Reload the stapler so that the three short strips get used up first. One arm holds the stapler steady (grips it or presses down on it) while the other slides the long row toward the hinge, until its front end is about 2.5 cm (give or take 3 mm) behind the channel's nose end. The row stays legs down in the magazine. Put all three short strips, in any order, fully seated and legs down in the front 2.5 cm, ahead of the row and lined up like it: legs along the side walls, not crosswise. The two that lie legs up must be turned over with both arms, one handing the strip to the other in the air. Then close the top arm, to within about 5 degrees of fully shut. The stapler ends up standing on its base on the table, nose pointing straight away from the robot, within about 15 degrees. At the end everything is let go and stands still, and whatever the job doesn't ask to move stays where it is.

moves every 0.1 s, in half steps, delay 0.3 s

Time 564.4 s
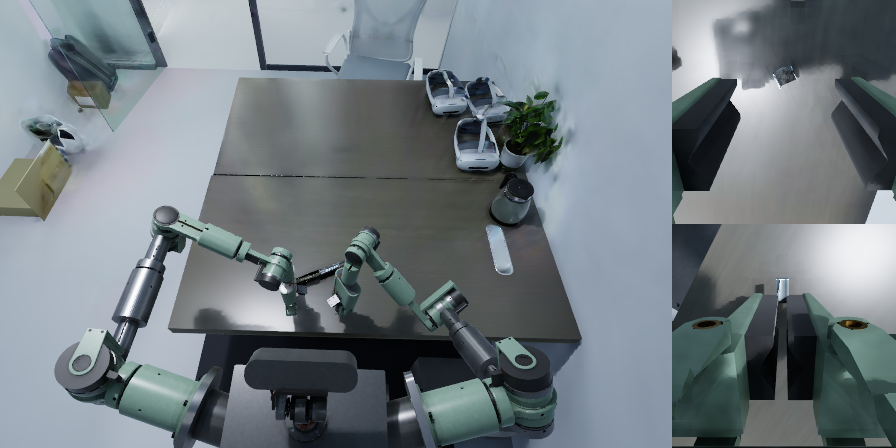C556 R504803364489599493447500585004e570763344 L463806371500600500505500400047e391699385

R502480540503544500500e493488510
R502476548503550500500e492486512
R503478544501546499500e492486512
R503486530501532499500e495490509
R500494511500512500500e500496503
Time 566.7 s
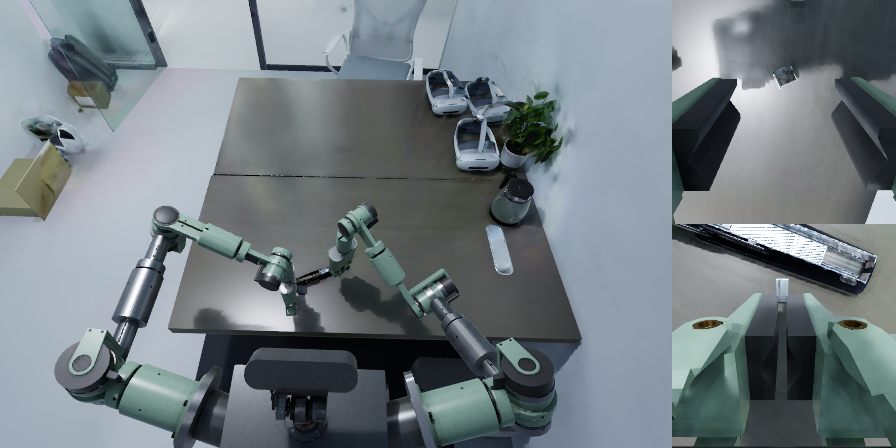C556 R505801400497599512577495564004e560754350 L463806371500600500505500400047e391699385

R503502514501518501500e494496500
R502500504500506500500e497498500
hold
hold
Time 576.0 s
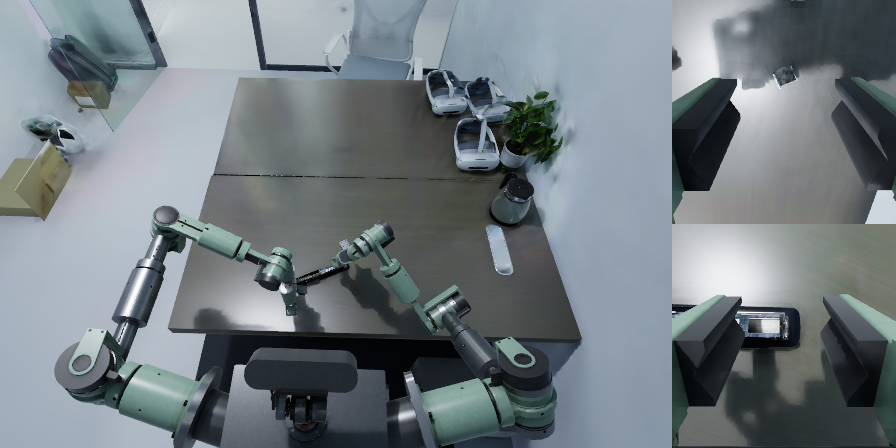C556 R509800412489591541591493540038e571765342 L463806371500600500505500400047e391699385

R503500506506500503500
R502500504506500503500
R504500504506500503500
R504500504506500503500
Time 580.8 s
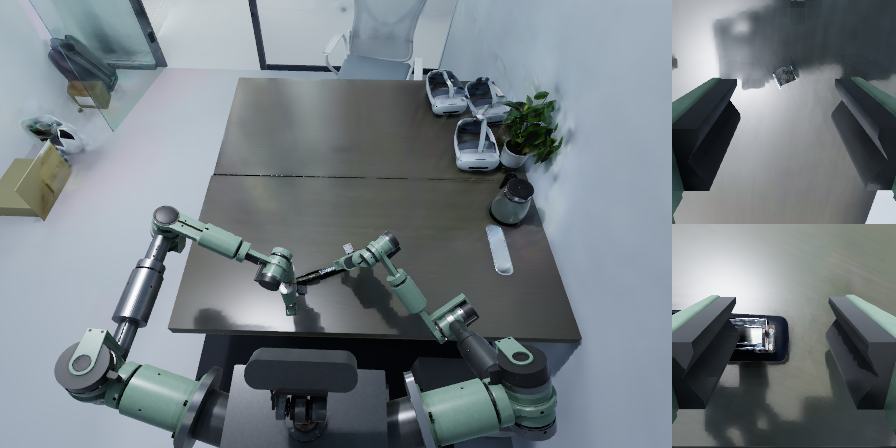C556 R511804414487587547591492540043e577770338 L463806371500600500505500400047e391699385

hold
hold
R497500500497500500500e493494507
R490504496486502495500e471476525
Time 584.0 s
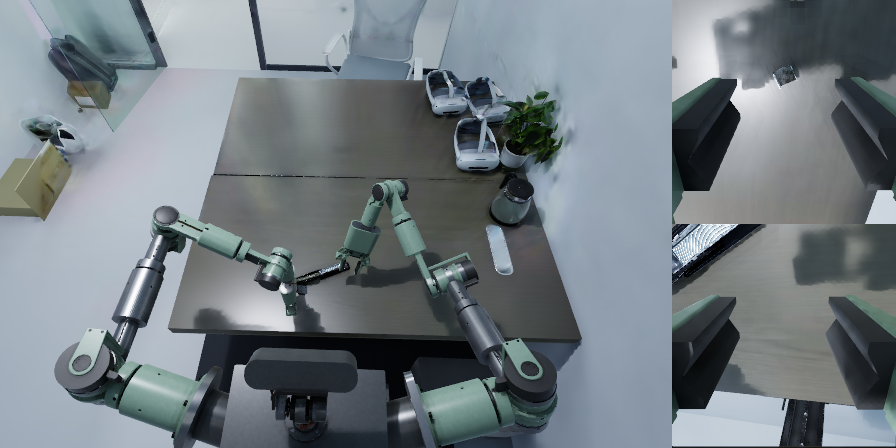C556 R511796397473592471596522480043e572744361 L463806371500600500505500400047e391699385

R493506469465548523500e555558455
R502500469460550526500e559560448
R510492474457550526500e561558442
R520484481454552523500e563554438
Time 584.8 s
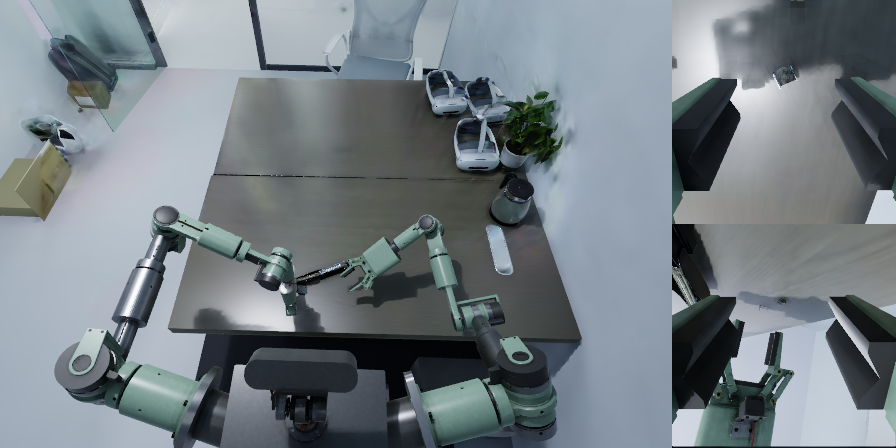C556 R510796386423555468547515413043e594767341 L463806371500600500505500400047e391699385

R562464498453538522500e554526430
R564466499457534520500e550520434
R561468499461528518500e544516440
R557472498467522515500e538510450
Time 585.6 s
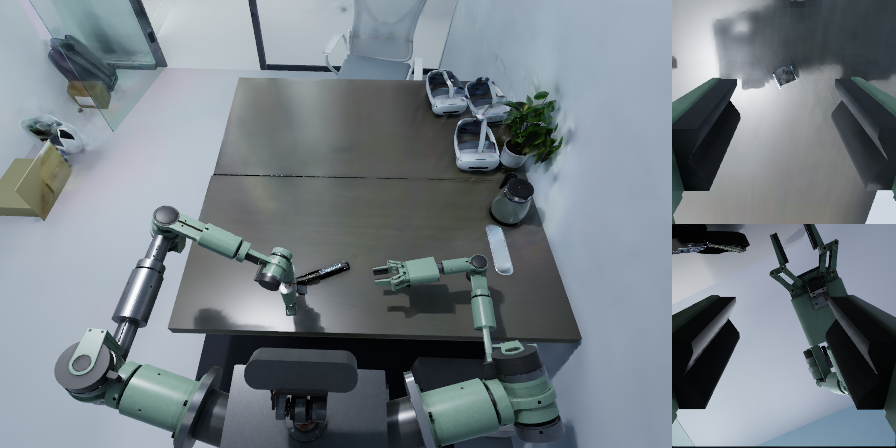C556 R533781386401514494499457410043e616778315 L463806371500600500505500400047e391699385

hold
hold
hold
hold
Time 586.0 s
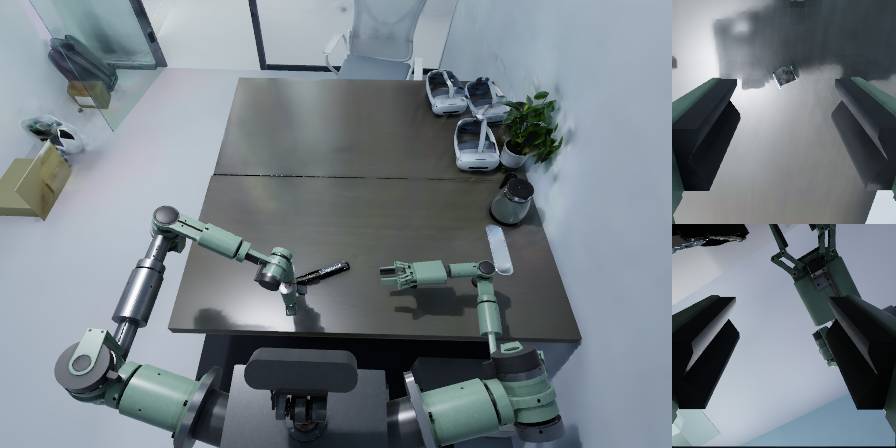C556 R537780386401510497497451413043e618779311 L463806371500600500505500400047e393700385

L520506499e524502498
L559518498e563506493
L565520495e570506489
L534508496e537502493
L507502495
hold
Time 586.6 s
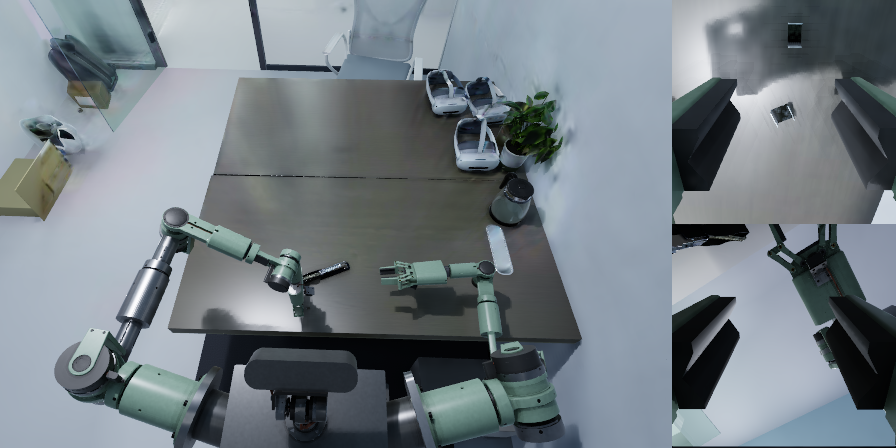C556 R537780386401510497497451413043e618779311 L473809370500600499505499400047e398700384

hold
hold
L499502501500500500469
L499504501500500500469
L500506500500500500478
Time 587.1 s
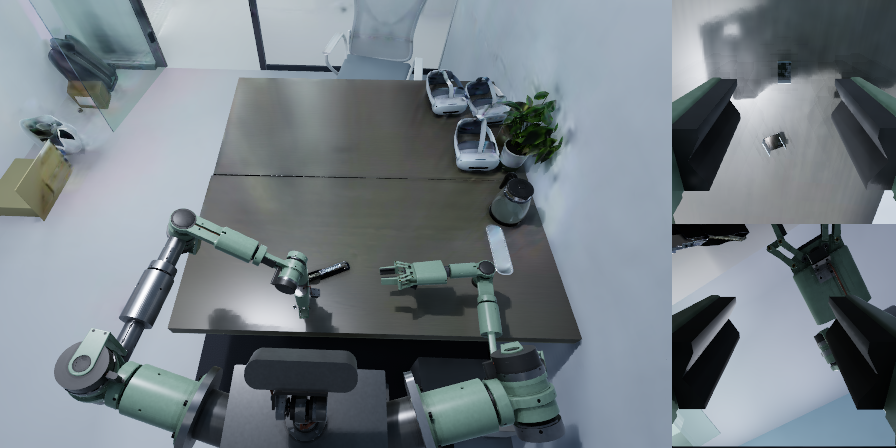C556 R537780386401510497497451413043e618779311 L473810370500600499505499400047e402700384

L500506500
L500504500500500500505
L500504500
L500506500
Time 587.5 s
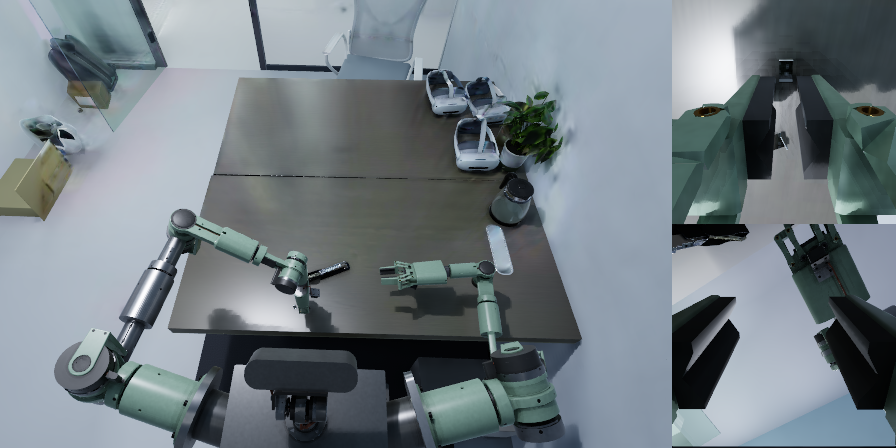C556 R537780386401510497497451413043e618779311 L473810370500600500505500400012e402701384

L500506500
L500504500
L500504500
L500506500
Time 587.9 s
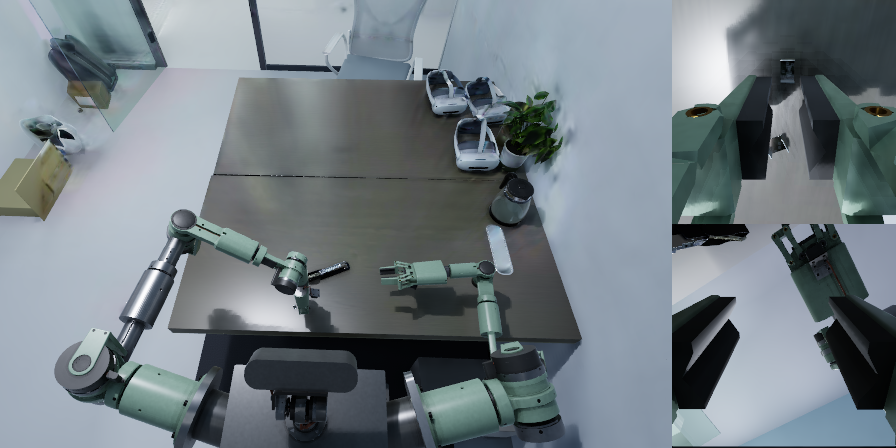C556 R537780386401510497497451413043e618779311 L473811370500600500506500400014e402701384

L500506500
L500504500
hold
hold
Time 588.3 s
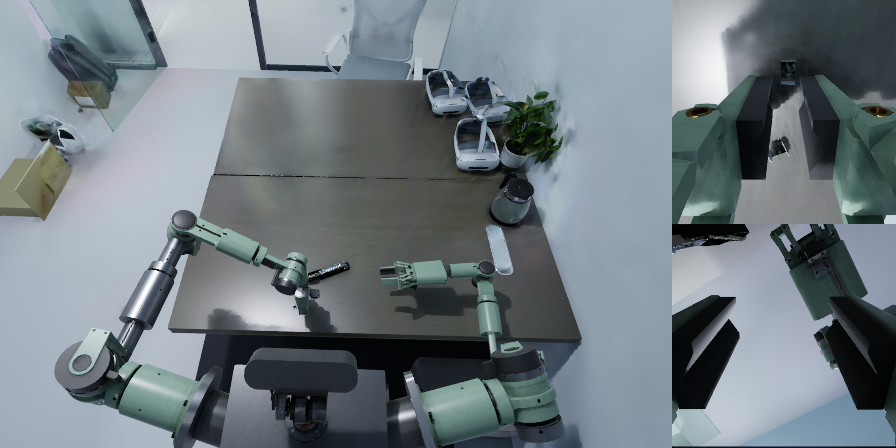C556 R537780386401510497497451413043e618779311 L473812370500600500506500400014e402702383

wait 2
L500502500
L500504500
L500506500
L501506499500502500500
L503504500
L503504500500504500500
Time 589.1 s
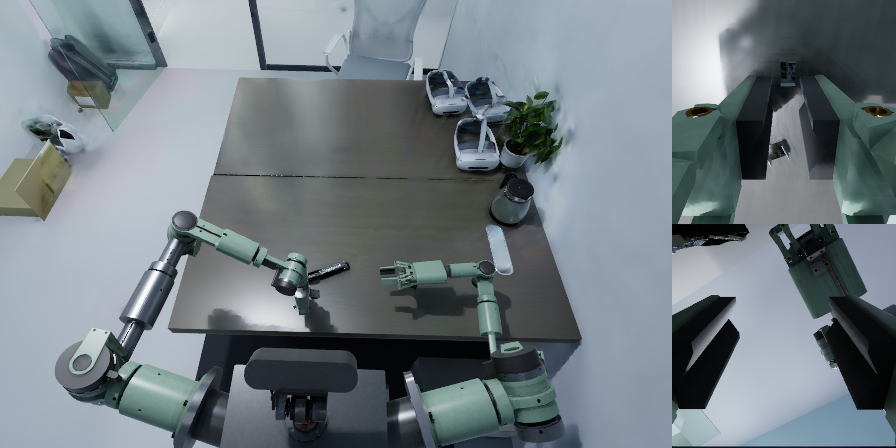C556 R537780386401510497497451413043e618779311 L473813370500600500506500400014e402702383

L501504499
L503506500
L503508500
L503510500
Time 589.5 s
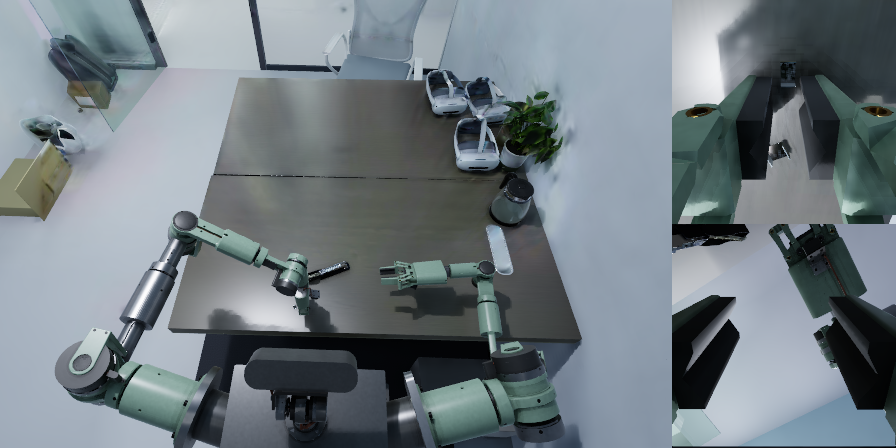C556 R537780386401510497497451413043e618779311 L473813370499600500504500400014e402703383

L503510500
L503510500
L503510500
L504510498
L504510498
L503510500
L504510501
L503510500
L503510500
L503510500
L503510500
L503510500
L503510500
L504508498
L504502498
L504494498
L504496498
L504502498
L500504500
hold
L501502499
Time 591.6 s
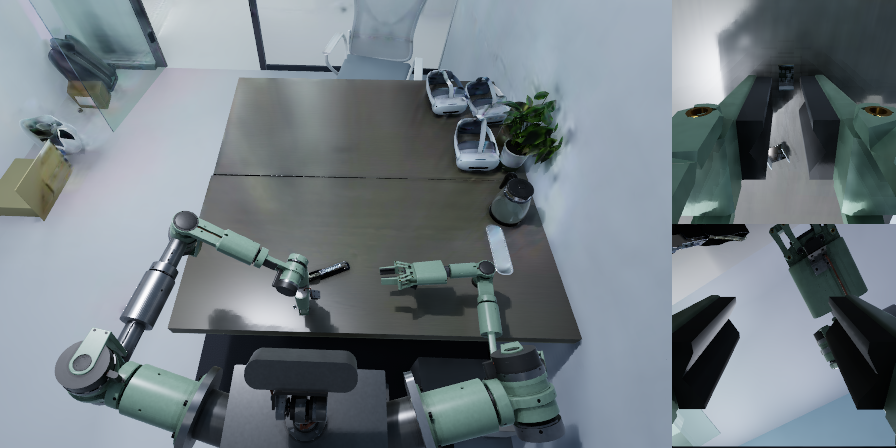C556 R537780386401510497497451413043e618779311 L473813370500600500504500400014e403702383

L501504499
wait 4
L500500500
L500496500
L501498499500500500495
L501500499500500500495
L500500500500500500495
L500500500500500500495
L500500500500500500495
L500500500500500500495
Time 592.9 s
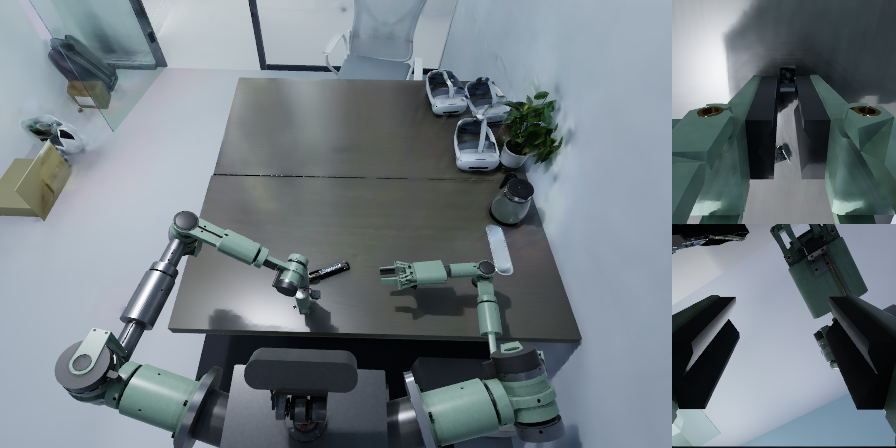C556 R537780386401510497497451413043e618779311 L474813370500600500504500400008e403702383

L500500500500500500495
L500500500500500500495
L500500500500500500507
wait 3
L500488500
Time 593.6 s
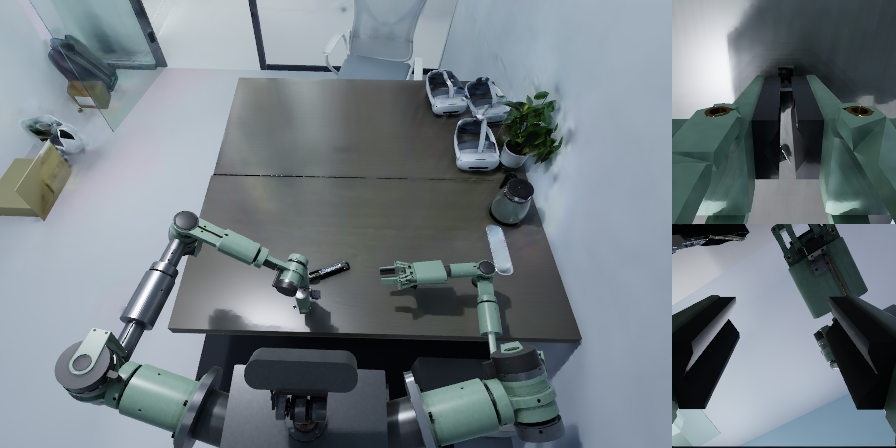C556 R537780386401510497497451413043e618779311 L474813370500600500504500400005e403702383

L500476500
L500472500
L500480500
L501480501
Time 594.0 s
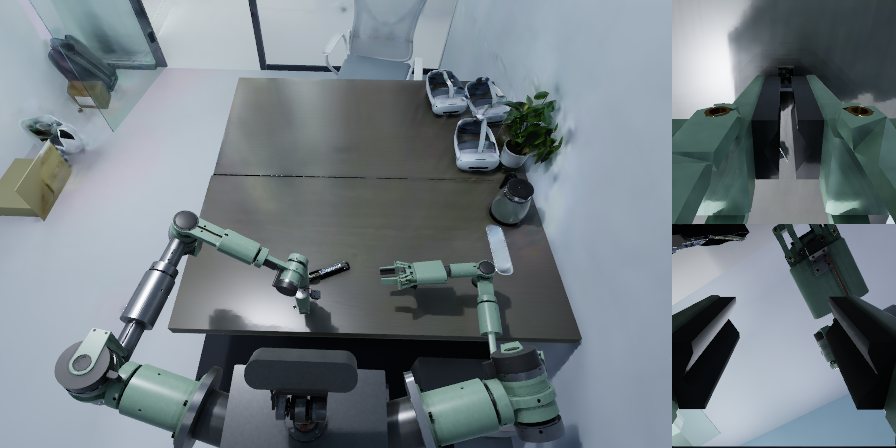C556 R537780386401510497497451413043e618779311 L474811370500600500503500400005e403701383

L500474500
L500472500
L499476501
L500488503
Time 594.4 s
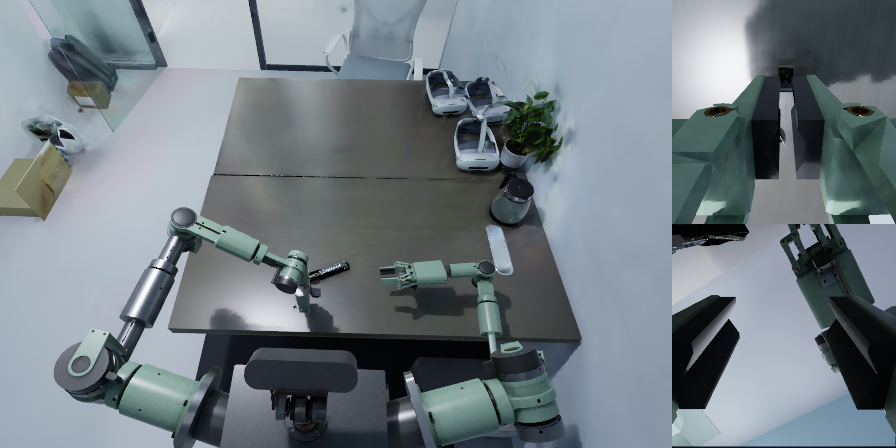C556 R537780386401510497497451413043e618779311 L474807370500600500503500400006e403699384

hold
hold
hold
L504502493499500499500e497506500
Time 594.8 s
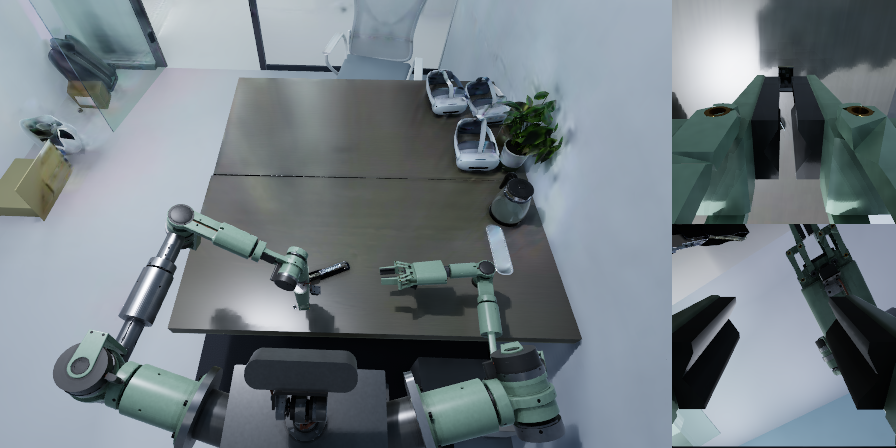C556 R537780386401510497497451413043e618779311 L474803370500600500503500400006e402696384

L516504477491504495500e494520500
L531504455481506488500e487538499
L547504434474508481500e479558497
L559498421468510473500e473574494
L567488415462508468500e466588487
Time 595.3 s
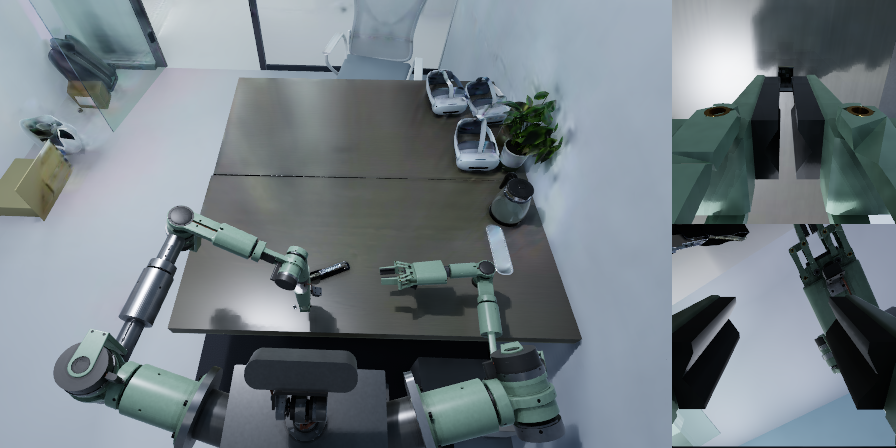C556 R537780386401510497497451413043e618779311 L476803366503600495501495400006e401699384

L573478418459508462500e461600480
L574464426459504456500e455610469
L570452445460498452500e447614460
L564442469463494446500e444618448
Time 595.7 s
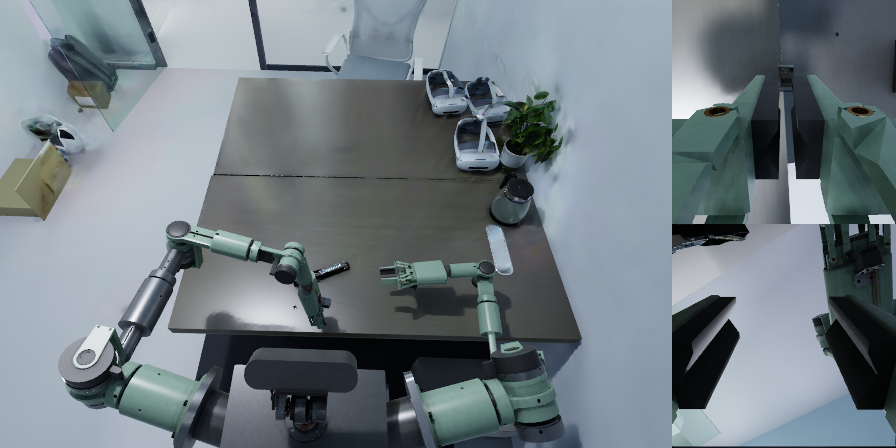C556 R537780386401510497497451413043e618779311 L490801350523592469489471405006e395716381

L554438498465488443500e441616437
L536442528470480445500e441610426
L516452556472472447500e439604416
L494464577478466450500e438596408
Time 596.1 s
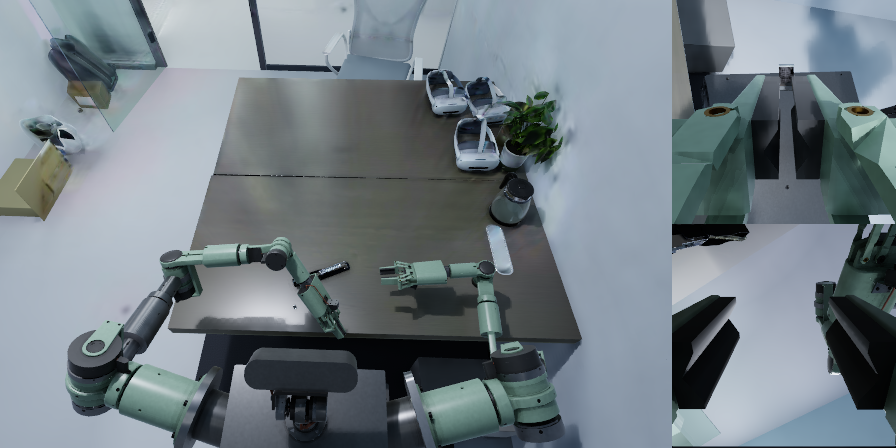C556 R537780386401510497497451413043e618779311 L505789340555565447473453416006e384739372

L474478593481462455500e441586402
L456496601486460462500e447572402
L442514599490458469500e451560406
L430524590493460478500e454548411
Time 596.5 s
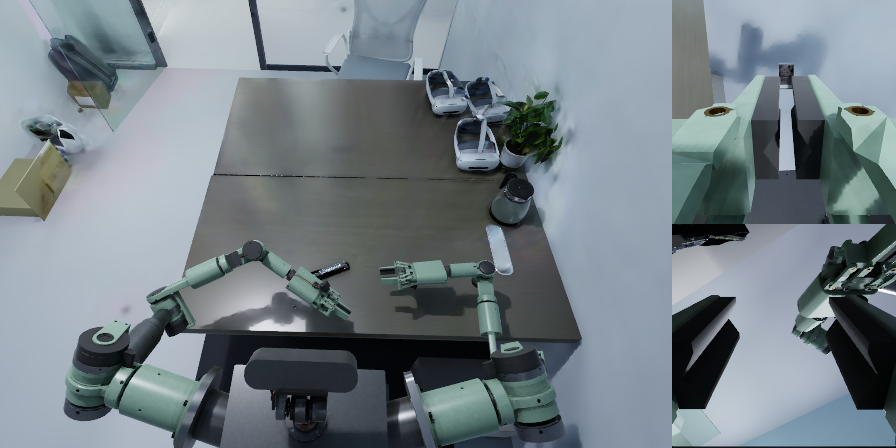C556 R537780386401510497497451413043e618779311 L508779354585527454471451418006e371761354

L427532579495464485500e463536422
L432532565497470489500e471526435
L448526544497478492500e478516453
L468516525498486496500e488510472
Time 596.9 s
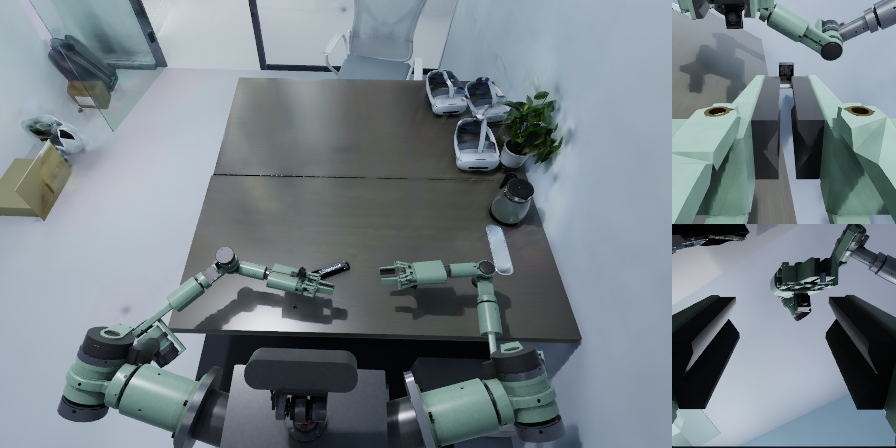C556 R537780386401510497497451413043e618779311 L496781375598505481486451414006e361773336

L488508508e495504487
hold
hold
hold
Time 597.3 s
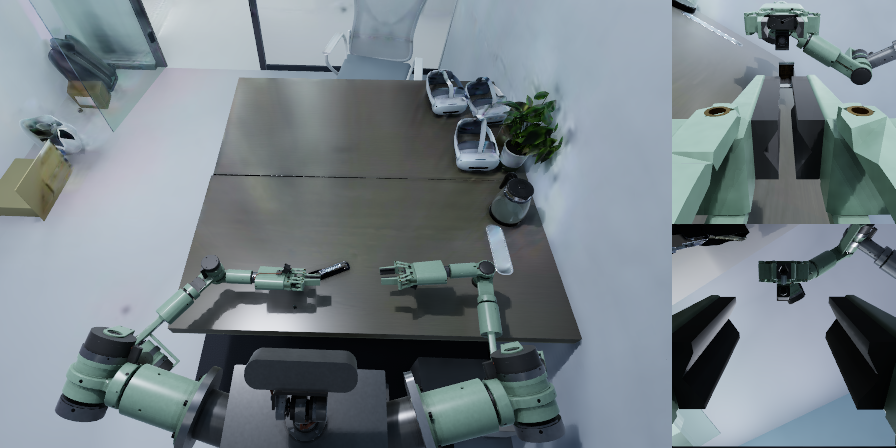C556 R537780386401510497497451413043e618779311 L486785383600500495495450413006e357776326

hold
R479502502e492502500
R424506511e472506510
R363506518497500500500e450510519
R322502513e434510524
R318496503e432508524
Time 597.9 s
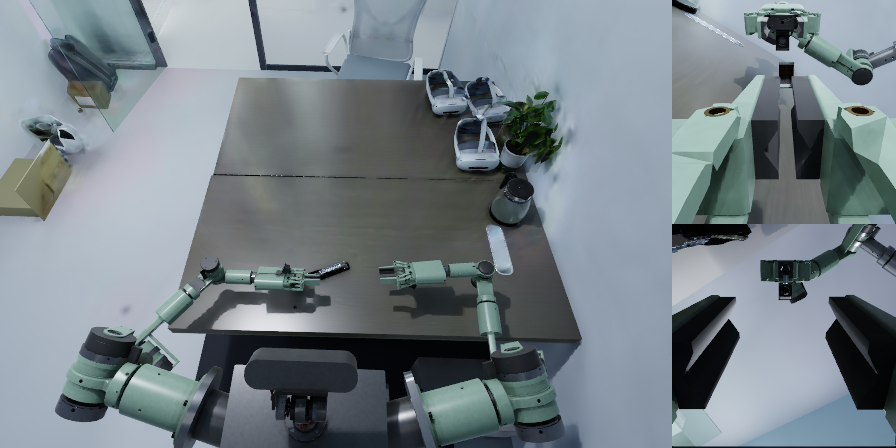C556 R534780387401511498496451413043e617779312 L486786384600500495496450413006e357776326

R345492493503500500500e443504521
R401492493e464502513
R460496496e486500506
R494498500
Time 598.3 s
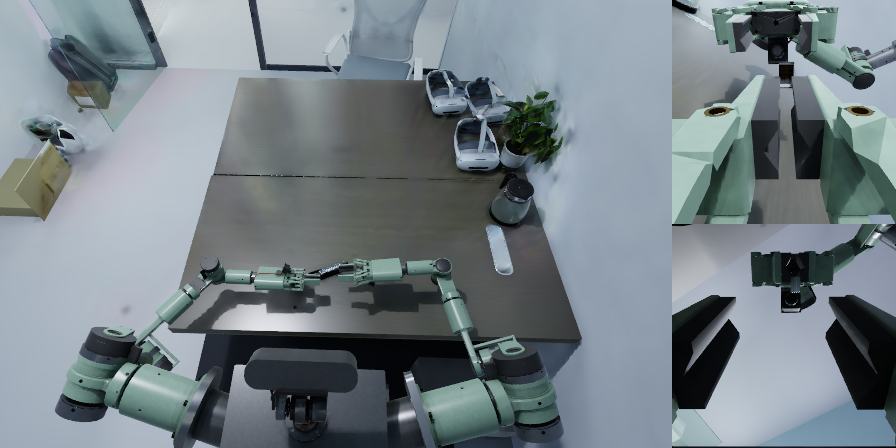C556 R498780389401511498496450414043e605780316 L486786384600500495496450413006e357776326

hold
hold
hold
R497500500500500500475
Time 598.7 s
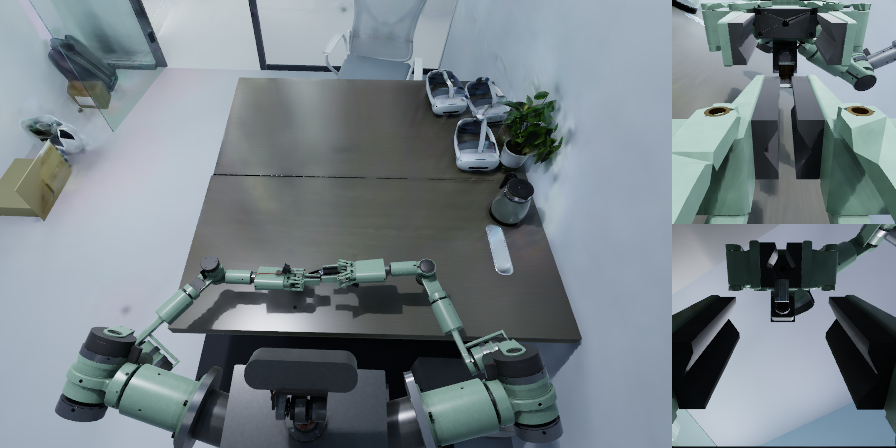C556 R489780388401511498496451413043e601781318 L486786384600500495496450413006e357776326

R497498500500500500475
R497498500500500500483
R496498502
R496498502
R496498502
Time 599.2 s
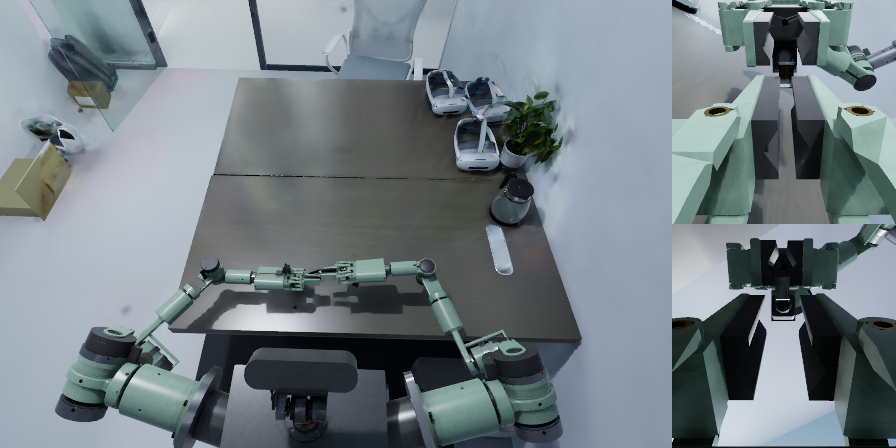C556 R489779388401511498496451413014e601781318 L486786384600500495496450413006e357776326

R496498502
hold
hold
hold
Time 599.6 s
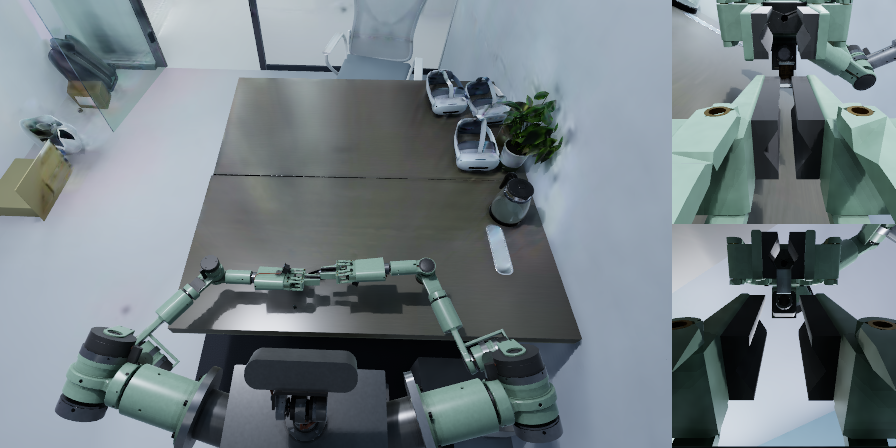C556 R489779388401511498496451413016e601781318 L486786384600500495496450413006e357776326

hold
R499502499
R496502499
R496502499
R496502499
R496502499
R496502499
R496502499
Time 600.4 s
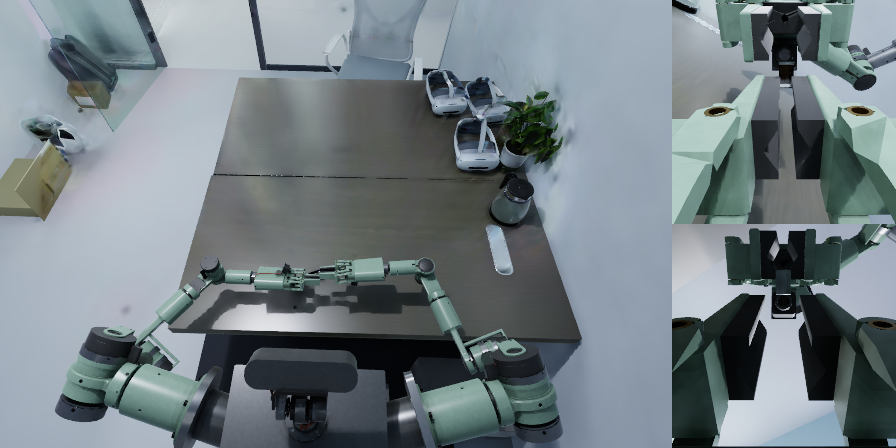C556 R488779388401511498496451413016e600781318 L486786384600500495496450413006e357776326

R496504499
R496504499
hold
hold
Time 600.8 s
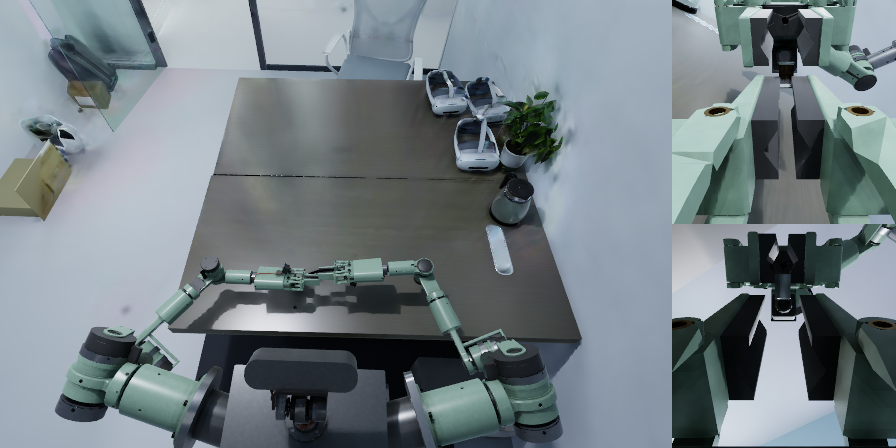C556 R487779388401511498496451413016e600781318 L486786384600500495496450413006e357776326

hold
hold
hold
R500500500
R503498500
R504498501
R504498501
hold
hold
hold
hold
R503500500
R504498501
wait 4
R500500500500500500495
R500500500500500500495
R500500500500500500494
R500500500500500500495
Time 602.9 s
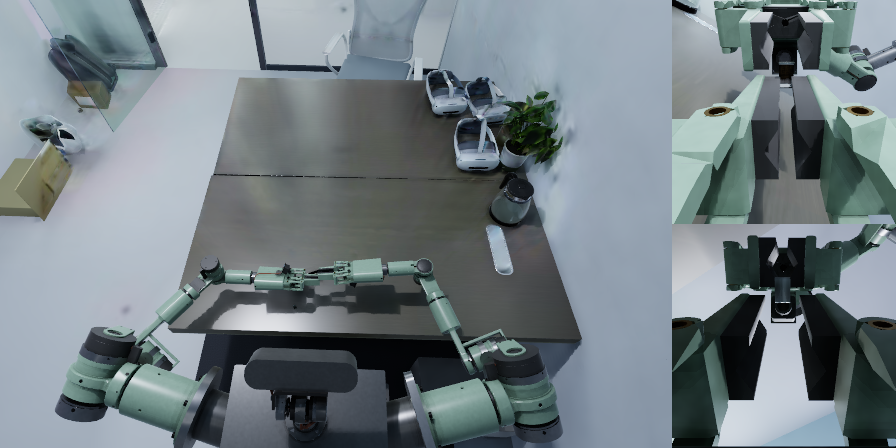C556 R487780388401511498496451413016e600781318 L486786384600500495496450413006e357776326

R500500500500500500495
R500500500500500500495
R500500500500500500495
R500500500500500500495
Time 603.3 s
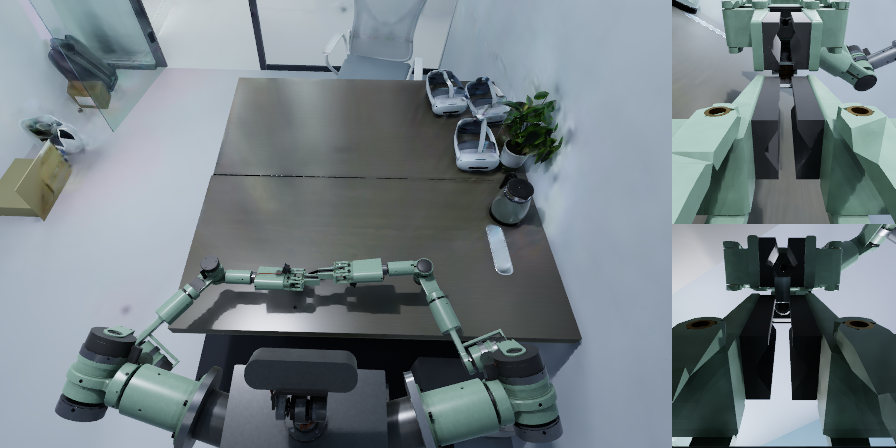C556 R487780388401511498496451413005e600781318 L486786384600500495496450413006e357776326

R500500500500500500495
R500498500500500500506
R500500500
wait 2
L501500499500500500517
L500500500500500500517
L500500500500500500512
hold
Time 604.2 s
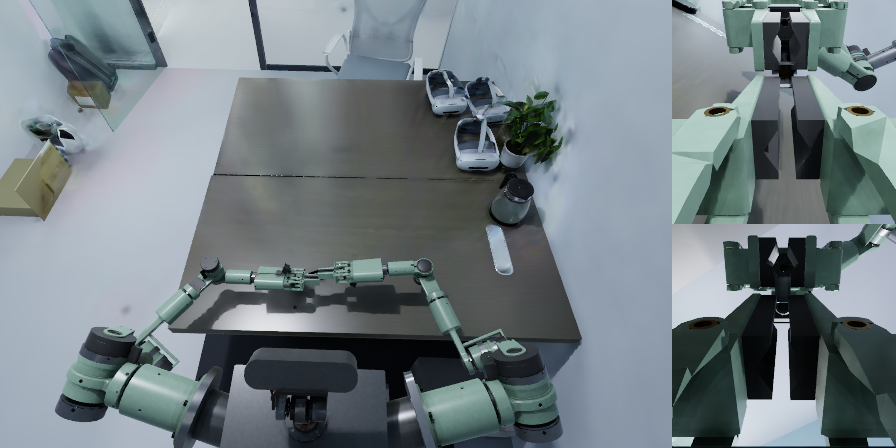C556 R487779388401511498496451413005e600781318 L486786384600500495496450413007e357776326

hold
hold
hold
hold
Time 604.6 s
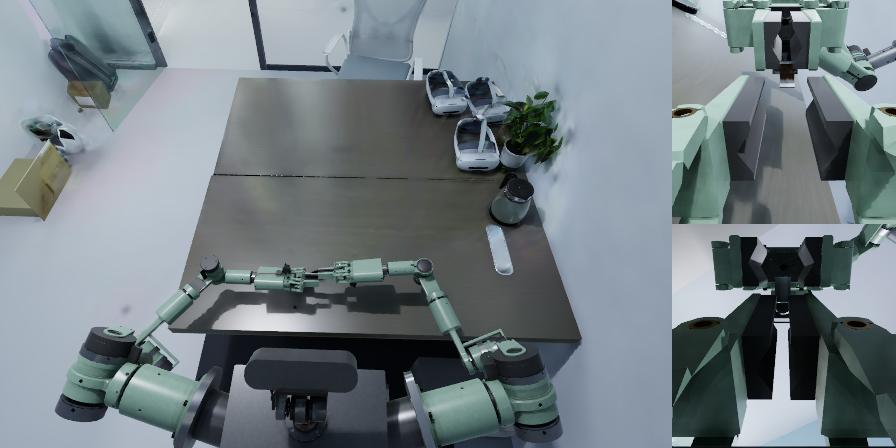C556 R487779388401511498496451413005e600781318 L486786384600500495496450413021e355776326

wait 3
L476506502e489498498
L412520506499500501500e454490485
L346528505496500502500e420480472
L315522500e405472464
L329506494500500500500e415470465
L387496493e445478477
L455498499e478490491
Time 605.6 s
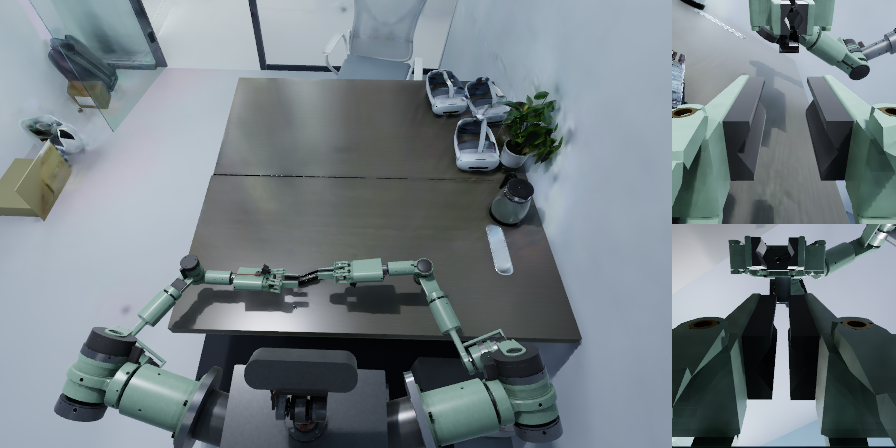C556 R487779388401511498496451413005e600781318 L463789384600500495496450414021e346774322

L493500499
hold
hold
hold
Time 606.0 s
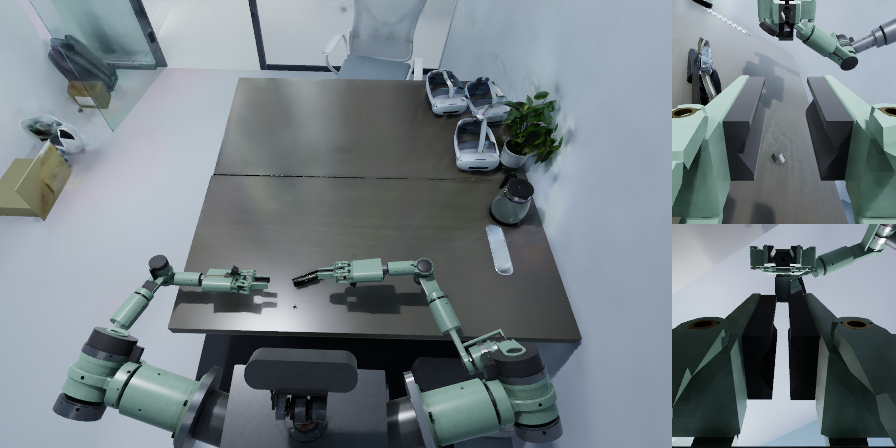C556 R487779388401511498496451413005e600781318 L443790384600501495496450414021e335770318

R499500499503498500500e497498503
R496506496511494497500e495496512
R490512496522488491500e490490523
R487518493533482485500e484486535
R488524495540478480500e482480543
R490528496546474480500e476476549
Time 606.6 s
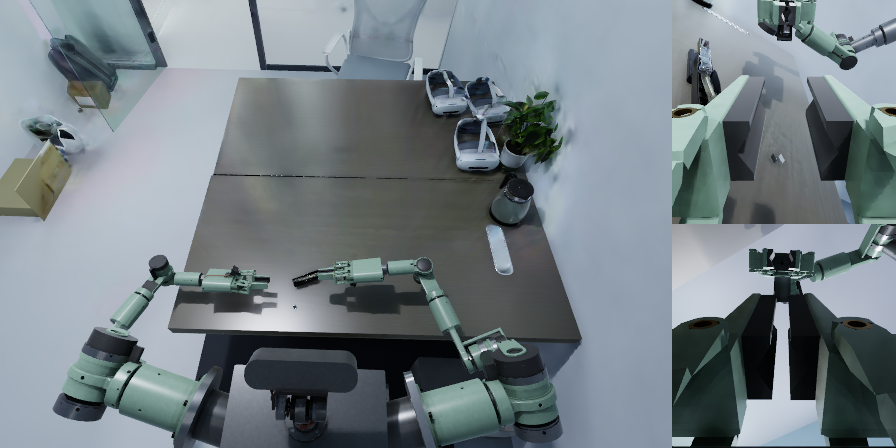C556 R487780387401513496498456410006e599780320 L443790384600501495496450414021e335770318

R494532500551468477500e472470556
R502534504554462474500e468464563
R513532509556458472500e467458565
R523530513554456474500e466454564
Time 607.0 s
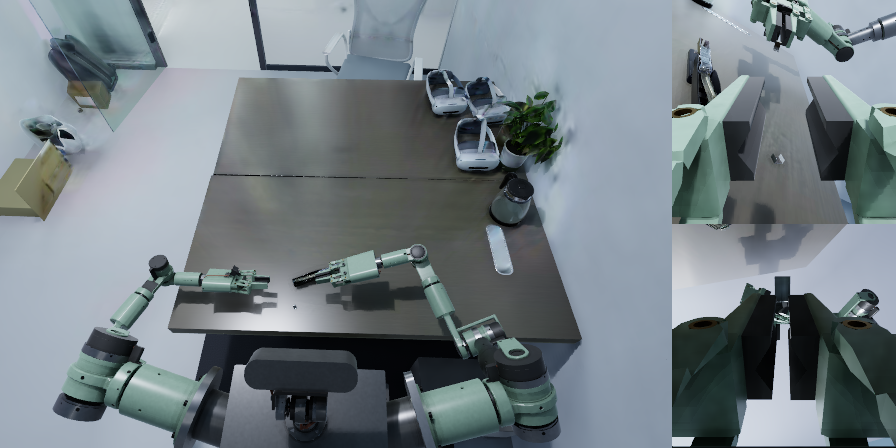C556 R485786386406531485511487401006e595775329 L443790384600501495496450414021e335770318

R532526519553452472500e466448564
R542518525548450471500e463442564
R551506531543450471500e463438561
R555500529538450470500e464438554
